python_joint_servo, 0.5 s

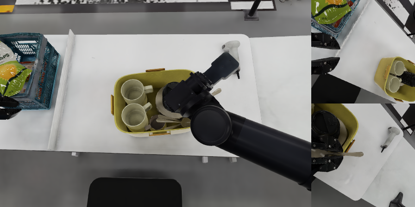R joints -44 -70 70 -132 -126 -28 -90, 381 -332 215, 26 -34 -91, -81 -59 -1, 7. L joints -56 93 -69 -129 53 40 -30, 361 295 242, 24 -44 -87, -88 -47 0, 21. Camera 141 -202 845, 35 5 -94, -1 -100 -5
right.servo_j([-0.761, -1.222, 1.214, -2.299, -2.194, -0.495, -1.570])
right.gripper.move(0.007)
left.servo_j([-0.973, 1.629, -1.198, -2.244, 0.921, 0.693, -0.532])
left.gripper.move(0.021)

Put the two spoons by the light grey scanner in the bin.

right.servo_j([-1.613, -0.686, 2.250, -2.382, -2.468, -1.396, -1.564])
right.gripper.move(0.000)
